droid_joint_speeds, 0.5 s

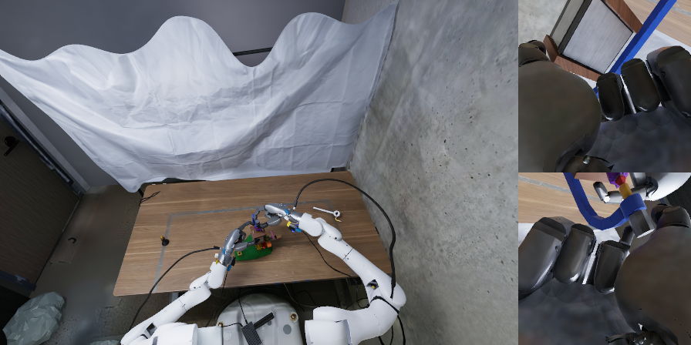R joints -34 -67 -28 -120 21 1 20, 487 -33 311, -19 67 -72, -96 -27 1, 28, tips -70 -147 219, -68 -182 220, -31 -144 124, -10 -148 121, 4 -149 111. L joints 49 49 47 -118 -3 0 30, 478 -14 214, 24 -93 -27, 97 25 2, 76, tips -63 119 229, -62 209 230, -23 143 133, -4 147 129, 11 154 118. Camera -90 -40 1311, 67 -1 -75, -6 -100 -3

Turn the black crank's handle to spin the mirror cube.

[0.01, -0.04, 0.04, 0.03, 0.06, 0.03, 0.04, 0.69, 0.000, 0.000, 0.000, 0.000, 0.000, 0.000, 0.000, 0.000, 0.000, 0.000, 0.000, 0.000, 0.000, 0.000, 0.000, 0.04, 0.09, -0.05, -0.04, -0.05, -0.04, 0.01, 0.17, 0.000, 0.000, 0.000, 0.000, 0.000, 0.000, 0.000, 0.000, 0.000, 0.000, 0.000, 0.000, 0.000, 0.000, 0.000]
